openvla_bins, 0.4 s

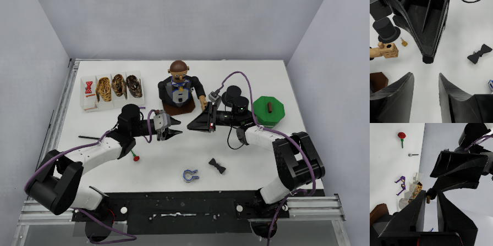R 26 8 904, -98 -7 17, -14 -31 -94, 18. L -20 15 893, 97 -11 21, 17 93 -33, 33. Camera 962, 3 -50 -87

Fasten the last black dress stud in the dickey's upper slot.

128 128 128 128 128 128 35 134 128 123 125 109 130 94
